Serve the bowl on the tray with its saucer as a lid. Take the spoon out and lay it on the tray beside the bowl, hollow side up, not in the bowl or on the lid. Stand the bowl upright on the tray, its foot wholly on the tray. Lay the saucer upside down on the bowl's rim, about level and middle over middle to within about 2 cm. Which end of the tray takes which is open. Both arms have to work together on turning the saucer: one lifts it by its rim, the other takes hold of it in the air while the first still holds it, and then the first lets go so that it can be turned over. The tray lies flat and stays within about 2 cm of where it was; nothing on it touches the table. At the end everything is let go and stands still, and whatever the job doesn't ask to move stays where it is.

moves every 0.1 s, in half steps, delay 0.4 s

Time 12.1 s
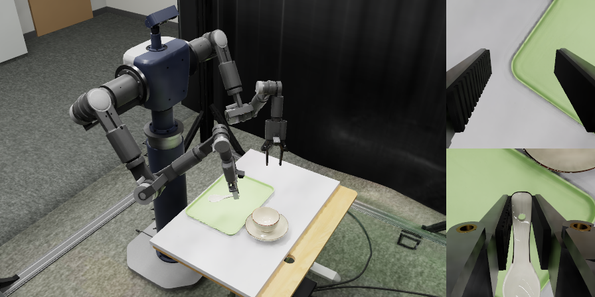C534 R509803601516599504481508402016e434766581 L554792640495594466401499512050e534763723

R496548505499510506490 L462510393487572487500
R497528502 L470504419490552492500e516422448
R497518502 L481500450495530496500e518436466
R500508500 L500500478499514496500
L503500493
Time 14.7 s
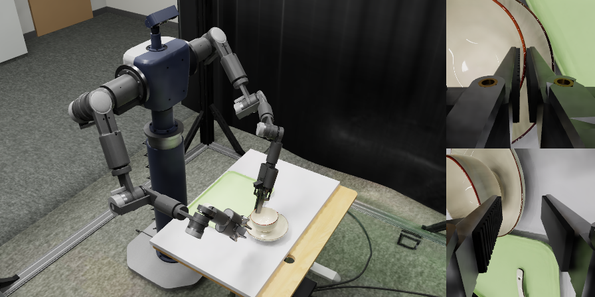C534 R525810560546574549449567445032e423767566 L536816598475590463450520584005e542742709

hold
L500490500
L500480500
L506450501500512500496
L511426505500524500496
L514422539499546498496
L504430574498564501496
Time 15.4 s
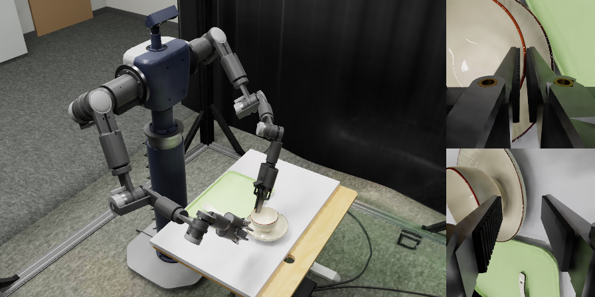C534 R525810559547574549449568447032e423766565 L536815598475590463449520584005e543740709

L499462599500562500496
L495490611499556498496
L486504615500558500496
L486508615500558500496
L484506609500558500496
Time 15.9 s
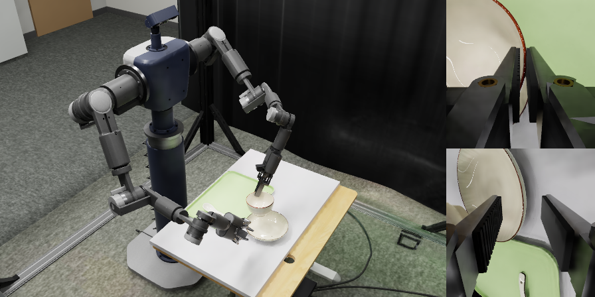C534 R525810559547574549449568447032e423766565 L535799612462590478492520598005e548732709

L483506608500558500496
L491536580500560500496
L501568552502564499496e467516469
L503570522503548501496e455510451
L494558494502530503496
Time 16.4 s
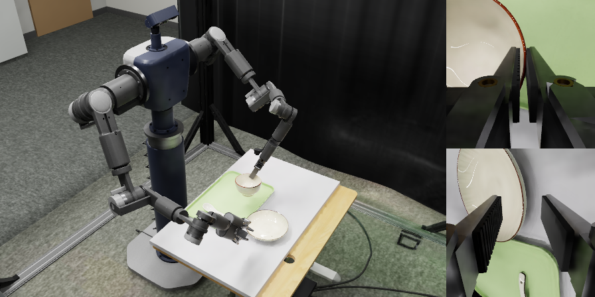C534 R525810559547574549449568447032e423766565 L531800642456590502545520587005e553735716

L500542493500514500496
L497526495
L497518499
L498510501e487512494
L498504501e489510495
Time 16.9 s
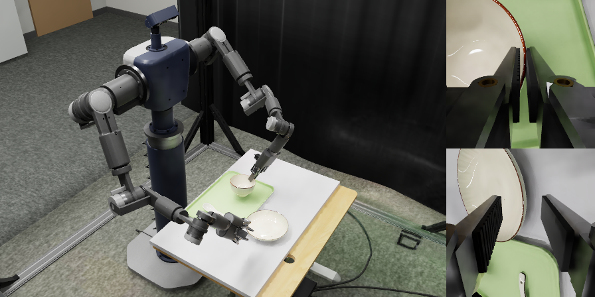C534 R525810559547574549449568447032e423766565 L532815648461590519574519564005e548737712

L493502497
hold
hold
hold
hold
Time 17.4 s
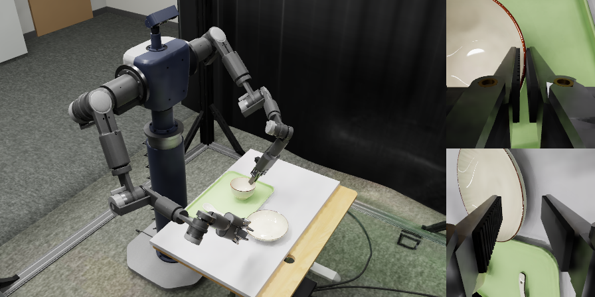C534 R525810559547574549449568447032e423766565 L532817648461590519574519564005e546738711

R504508509500500500496 L500500500500500500520
R507516517 L500498500500500500520
R513534537500500500489 L508484497500500500518
R518552553498500501492 L514470493500500500505
R520552552500500500495 L538448474486488500500
R521544542 L559430458472474502500
R516530528 L573416461462464501505
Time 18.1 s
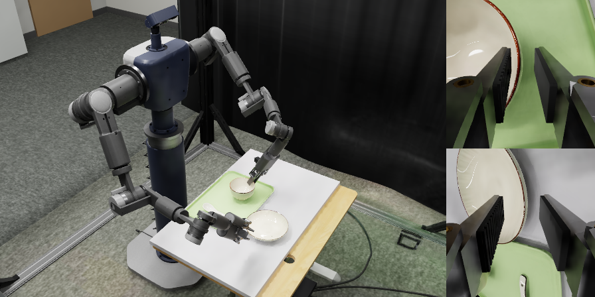C534 R527813562547574549449568447026e424768567 L532817648460590519574519564022e548738712

R512518518 L573406461455458501505
R506510508500500500479 L573402468452458501508
R502504503500500500479 L569400473452458501506
R501500502500500500490 L563406475455460501508
L558412476458462502506e486560565
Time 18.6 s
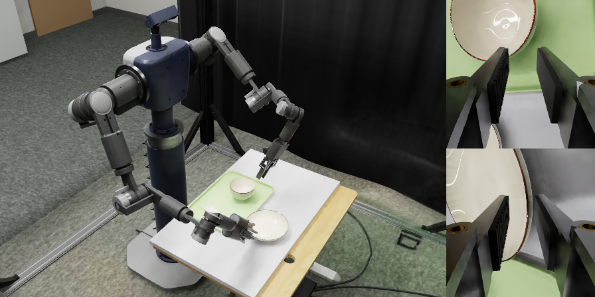C534 R531823570547574548449568447021e424771573 L545798638459590485557539572025e555740724

L540438485471472503506e479546538
L521462491482484502500
L509484496491494501500
L503496501
hold
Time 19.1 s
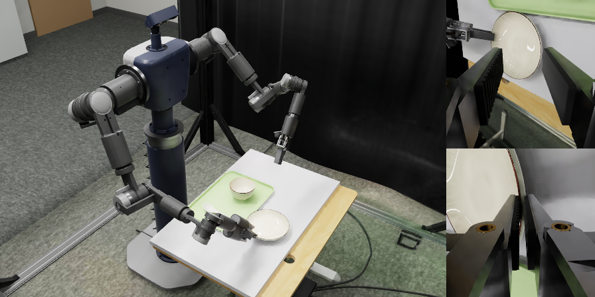C534 R531823570547574548449567446004e425771574 L560774630471574440532567567034e558751744

hold
hold
R500490500
R500482500
R502460499504500499497
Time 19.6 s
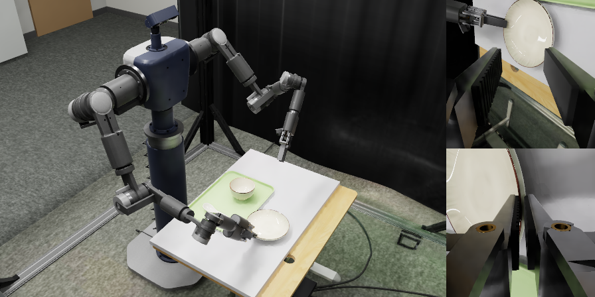C534 R531823570547574548449567446004e425770574 L560772629472572437530569566035e557754746

R502438499509500496497
R508420504516500492497
R512414514522500490497
R527424537524500489497
R540440560524500489497
R536458560519500492497
